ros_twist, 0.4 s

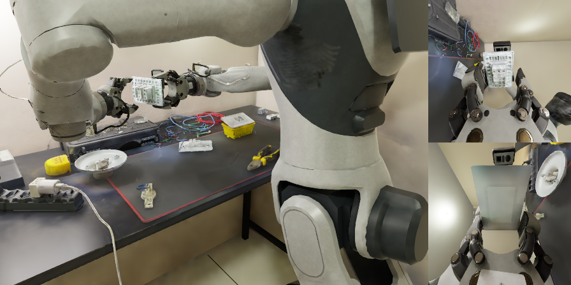R 396 226 216, -18 98 1, -1 1 -100, 82. L 427 291 221, 56 -83 0, -1 -1 100, 65. Camera -419 628 420, 74 -56 -38, -61 -80 0

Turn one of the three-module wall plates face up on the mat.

right_twist: {linear: {x: -0.010, y: -0.112, z: -0.023}, angular: {x: -0.53, y: -0.48, z: 0.23}}
right_gripper: {position: 0.059}
left_twist: {linear: {x: -0.048, y: 0.128, z: 0.000}, angular: {x: 0.00, y: 0.00, z: 0.00}}
left_gripper: {position: 0.066}
